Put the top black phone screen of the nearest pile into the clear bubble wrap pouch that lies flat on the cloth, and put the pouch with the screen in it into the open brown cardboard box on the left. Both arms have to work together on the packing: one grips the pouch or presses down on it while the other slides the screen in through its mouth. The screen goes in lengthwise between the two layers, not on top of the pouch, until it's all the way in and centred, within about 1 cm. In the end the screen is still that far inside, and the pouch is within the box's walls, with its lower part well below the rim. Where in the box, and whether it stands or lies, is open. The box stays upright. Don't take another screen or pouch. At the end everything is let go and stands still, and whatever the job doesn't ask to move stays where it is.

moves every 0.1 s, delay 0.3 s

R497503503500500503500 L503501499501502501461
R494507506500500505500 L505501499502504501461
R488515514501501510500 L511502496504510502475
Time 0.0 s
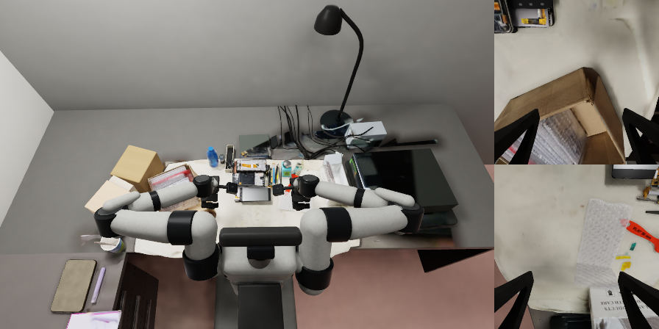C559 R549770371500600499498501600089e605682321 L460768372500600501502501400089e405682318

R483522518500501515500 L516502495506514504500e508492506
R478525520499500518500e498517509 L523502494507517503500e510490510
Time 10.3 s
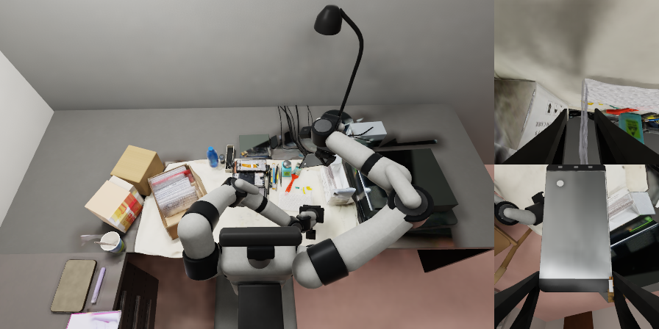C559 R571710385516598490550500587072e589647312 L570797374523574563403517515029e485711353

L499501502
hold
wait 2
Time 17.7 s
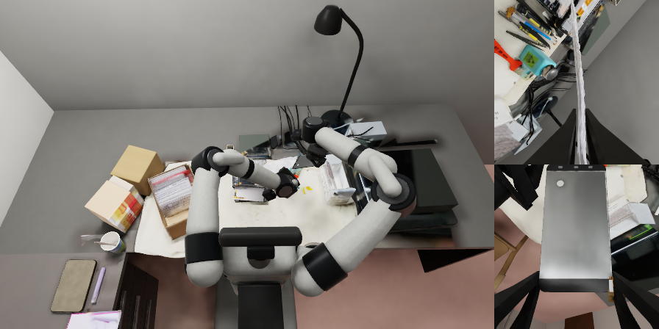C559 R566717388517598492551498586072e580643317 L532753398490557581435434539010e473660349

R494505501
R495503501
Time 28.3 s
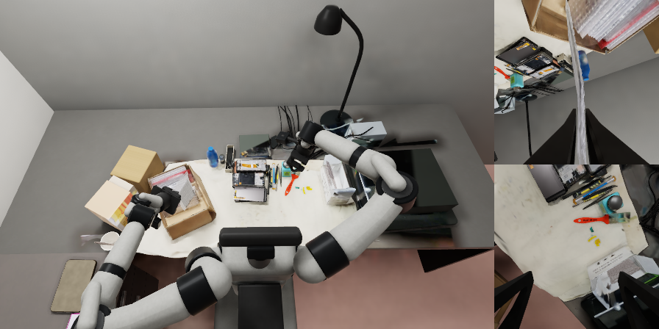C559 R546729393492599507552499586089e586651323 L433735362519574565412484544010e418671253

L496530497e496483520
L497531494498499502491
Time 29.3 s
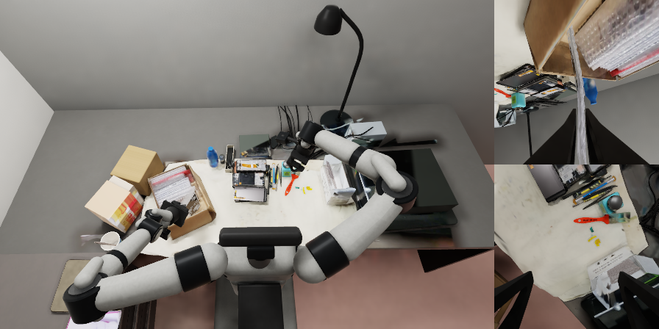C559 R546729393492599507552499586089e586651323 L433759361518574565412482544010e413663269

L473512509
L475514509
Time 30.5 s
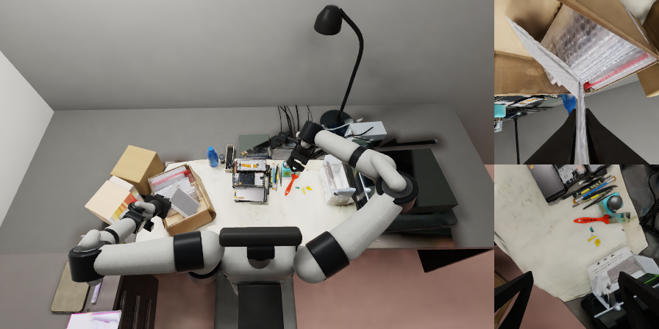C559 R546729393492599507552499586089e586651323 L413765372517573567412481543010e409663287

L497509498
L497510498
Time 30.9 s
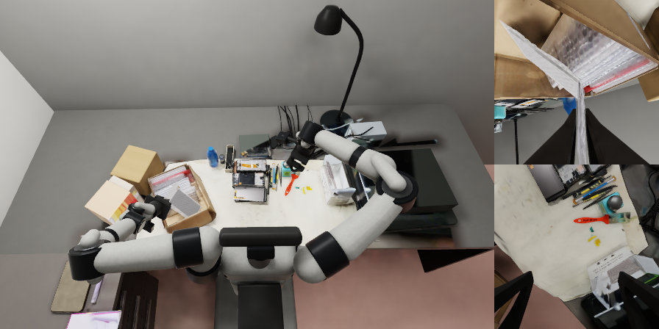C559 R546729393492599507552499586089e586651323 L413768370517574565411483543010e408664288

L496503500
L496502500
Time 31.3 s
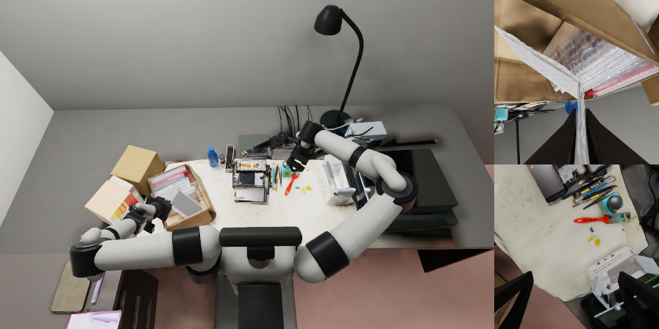C559 R546729393492599507552499586089e586651323 L413769370518574565411483543010e408664289

L497501500
hold
hold
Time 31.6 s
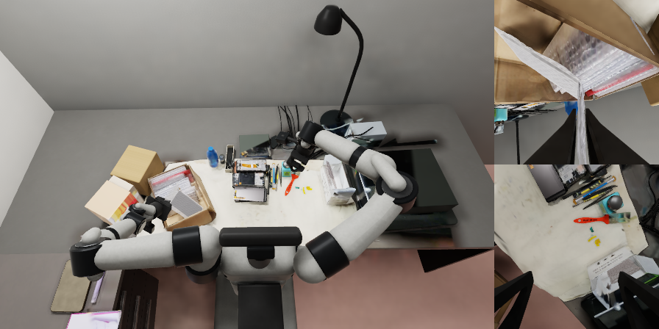C559 R546729393492599507552499586089e586651323 L413770370517574565411483543010e408664289

hold
L499500500500501500540
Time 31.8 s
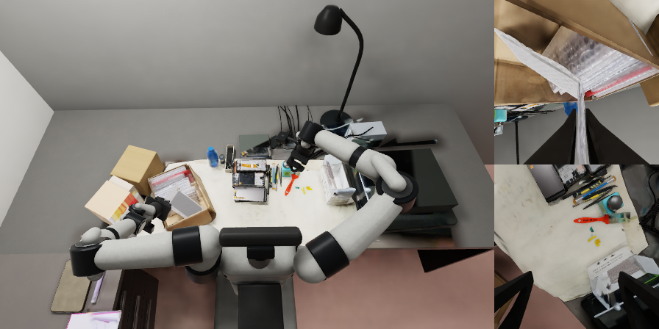C559 R546729393492599507552499586089e586651323 L412770370517574565411483543010e408664289

L499500500500501500540
L500500499500500500540
L502500500500500499527
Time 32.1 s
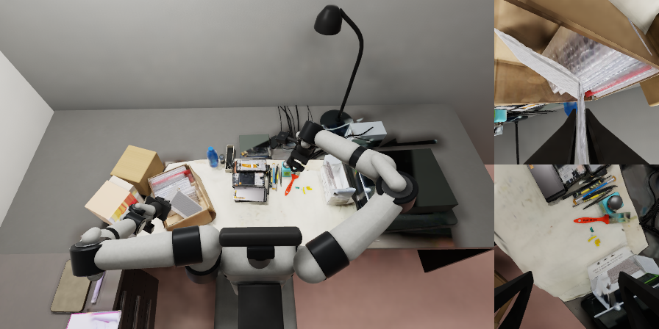C559 R546729393492599507552499586089e586651323 L412770370516575565412482543017e408664289

L502500499500500499513
L501500500500500499505
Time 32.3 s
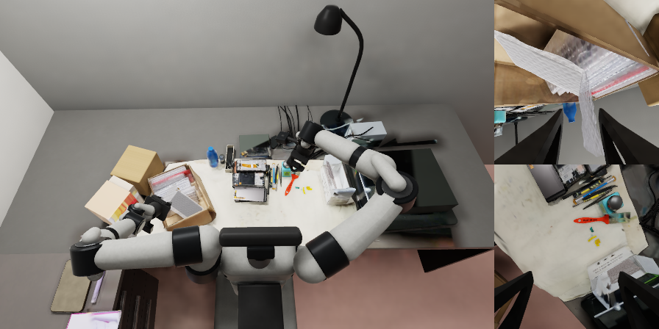C559 R546729393492599507552499586089e586651323 L411770370516575565412482543051e408664289

hold
hold
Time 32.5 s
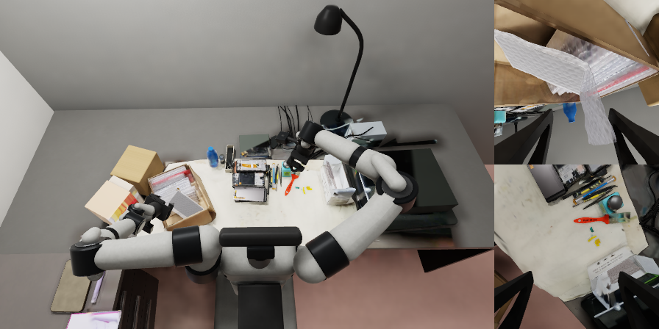C559 R546729393492599507552499586089e586651323 L412770370516574565412482543064e408664289

hold
hold
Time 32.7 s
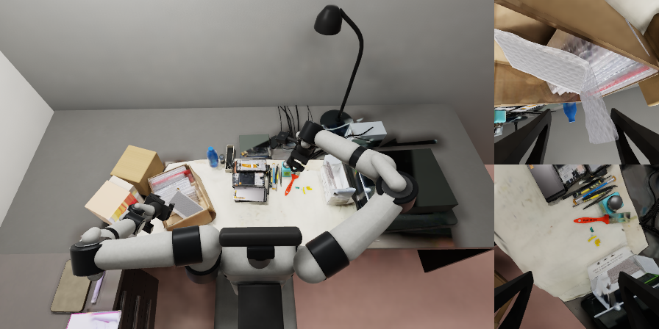C559 R546729393492599507552499586089e586651323 L412770370517574565412482543064e408665289

hold
L499496497
L498493493
L496485488
L495480483
L494473481
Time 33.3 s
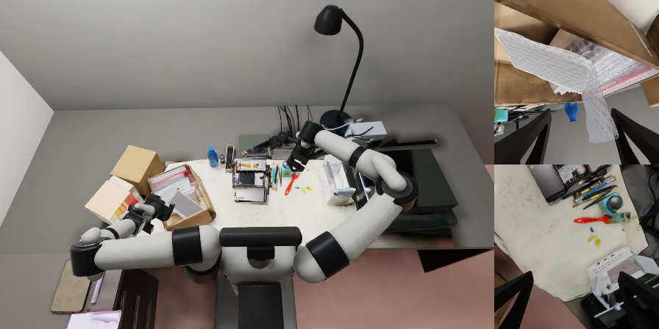C559 R546729393492599507552499586089e586651323 L412768370517574565411483543064e408664288

L492468481
L493469484
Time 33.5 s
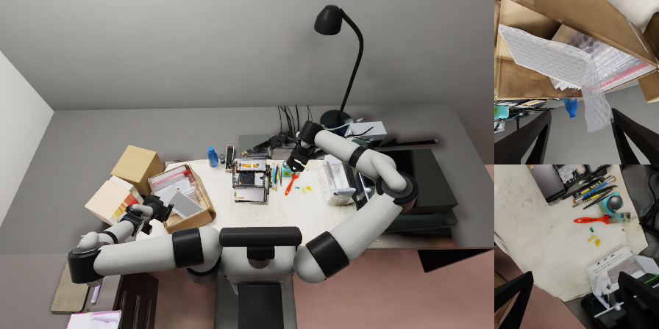C559 R546729393492599507552499586089e586651323 L412766367518574565411483543064e409663284

L493471486
L496480490
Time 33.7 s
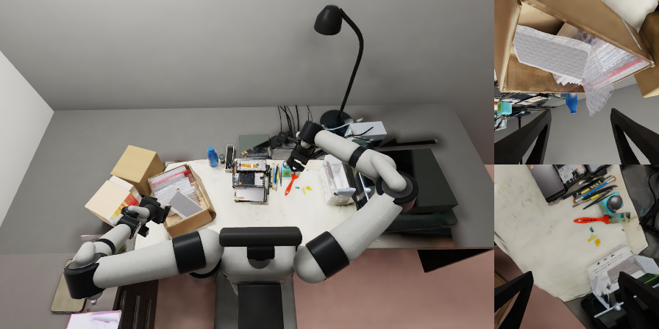C559 R546729393492599507552499586089e586651323 L411760364518574564412484544064e411662276

L496484496
L498493498
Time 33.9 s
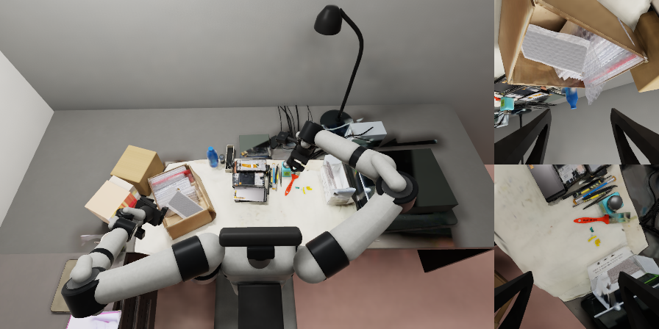C559 R546729393492599507552499586089e586651323 L410754359518575563411485544064e414662267

L499497500
L499499501
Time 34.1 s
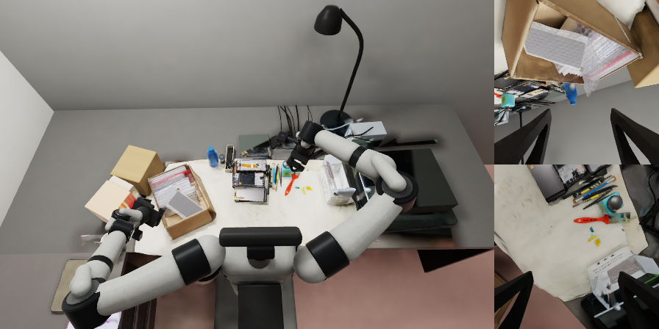C559 R546729393492599507552499586089e586651323 L409751358518574564411484543064e415662264

L499499500
hold
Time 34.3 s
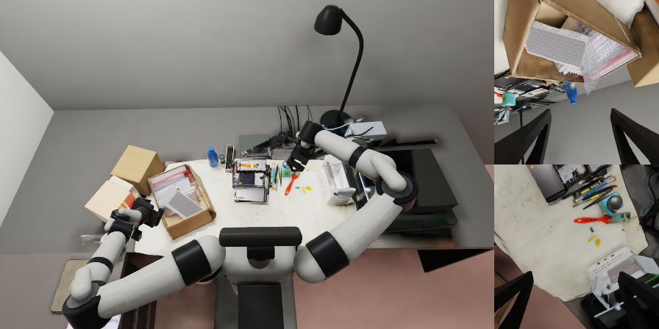C559 R546729393492599507552499586089e586651323 L409750357518574564411484543064e416662263

hold
L499499501
hold
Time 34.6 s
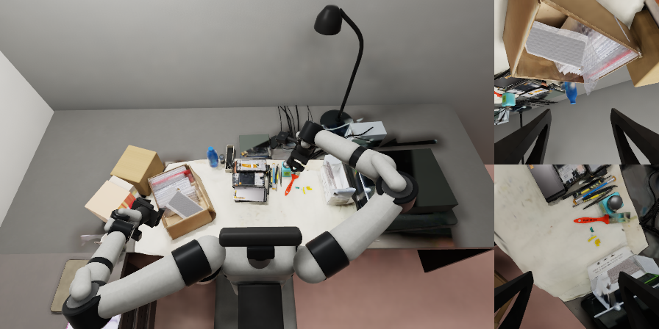C559 R546729393492599507552499586089e586651323 L409750357518574564411484543064e416662263

hold
hold
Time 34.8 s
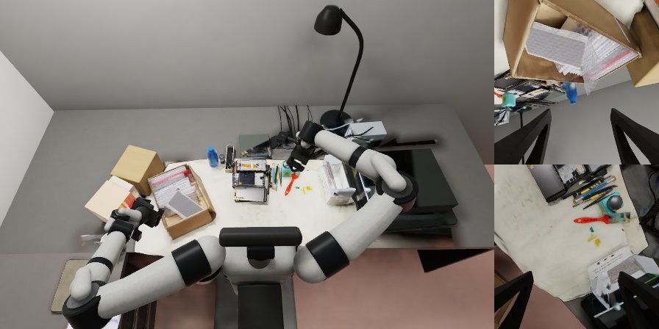C559 R546729393492599507552499586089e586651323 L409750357518575564411484543064e416662263

hold
hold
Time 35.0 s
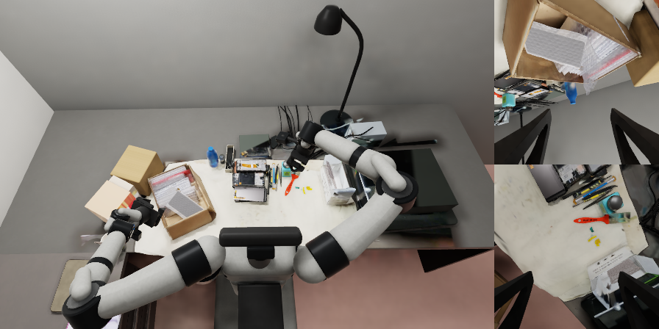C559 R546729393492599507552499586089e586651323 L409750357517575564411484543064e416662263

hold
hold
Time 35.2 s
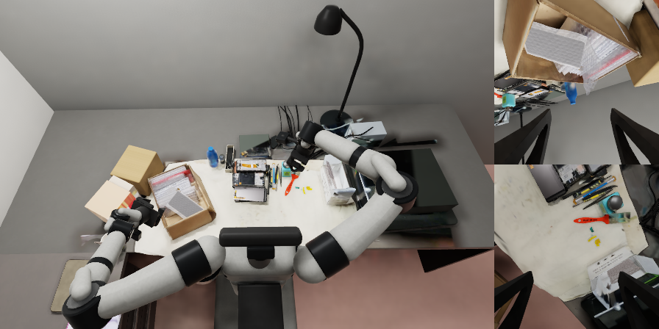C559 R546729393492599507552499586089e586651323 L409750358517575564411483543064e416662263

hold
hold
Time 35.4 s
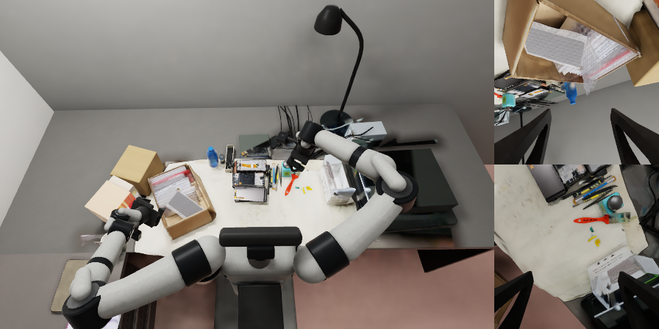C559 R546729393492599507552499586089e586651323 L409750358517575564411483543064e416662263

hold
hold
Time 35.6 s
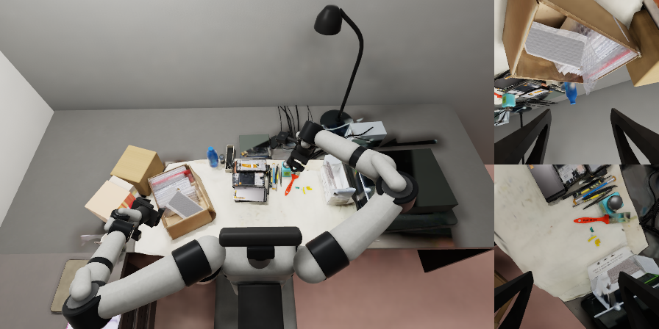C559 R546729393492599507552499586089e586651323 L409750358517575564411483543064e416662263

hold
hold
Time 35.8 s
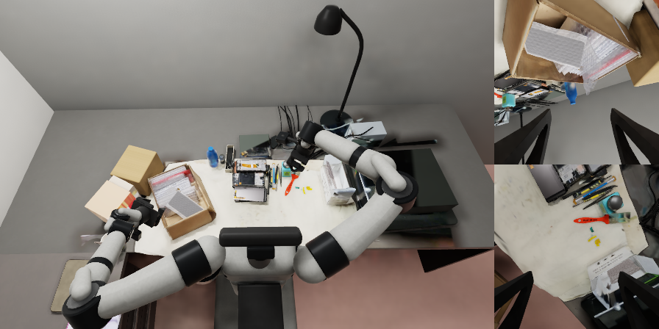C559 R546729393492599507552499586089e586651323 L409750358517575564411483543064e416662263

done
